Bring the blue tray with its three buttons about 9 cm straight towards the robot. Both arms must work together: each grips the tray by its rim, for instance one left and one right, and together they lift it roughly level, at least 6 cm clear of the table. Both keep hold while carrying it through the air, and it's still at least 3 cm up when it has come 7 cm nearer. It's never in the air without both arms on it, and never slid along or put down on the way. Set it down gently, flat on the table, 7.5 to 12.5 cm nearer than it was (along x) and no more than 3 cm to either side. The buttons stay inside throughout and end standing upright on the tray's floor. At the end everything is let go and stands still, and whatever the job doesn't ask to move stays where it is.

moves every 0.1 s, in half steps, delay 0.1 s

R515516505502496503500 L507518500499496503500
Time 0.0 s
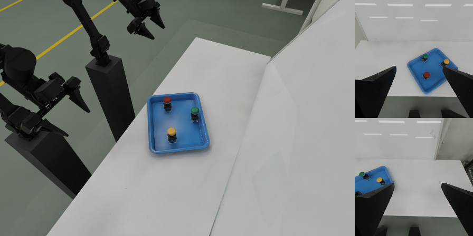C552 R436627341569565469459500409087 L487628456569565468458500409086

R532530512504490507500 L514536501497492506500
R554556517510484513489 L525562499495488512488
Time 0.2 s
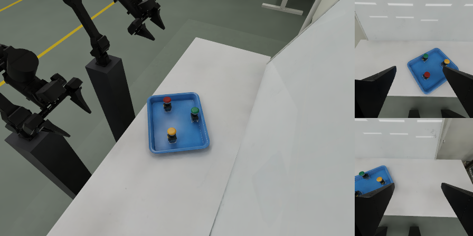C552 R438629341569566470460500408087 L487631456569565468459499409086

R568568526511480515489 L531578501493484516488
R582586531513476518489 L538598501492480518488
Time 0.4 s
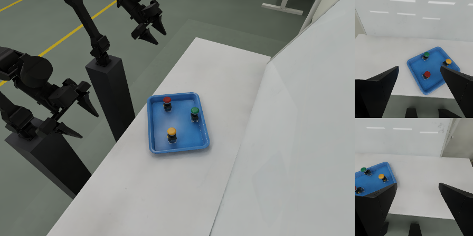C552 R443635343567571477466502406075 L490637456567568470463495407074

R588592533514474520493 L540606502490478519495
R589598534515472522488 L541608499490478519486
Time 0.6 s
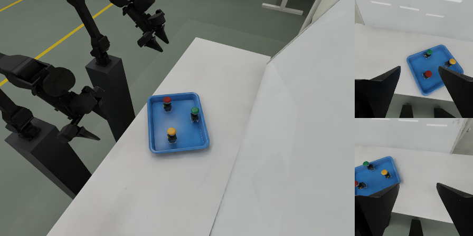C552 R452644347564576486474504404066 L493647456564572473471491405065

R587600535515472522494 L541610499490478519500
R585602532515472519487 L540608498490478519486
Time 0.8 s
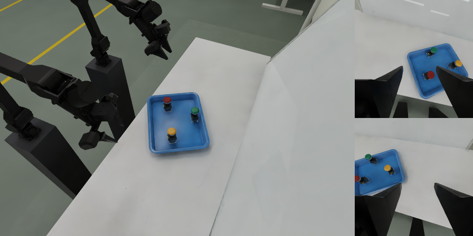C552 R460655350558581496482508402056 L497659456561575475479486403056

R582604531515472519495 L540608498490478519500
R577608534515472522490 L538608499490478519487
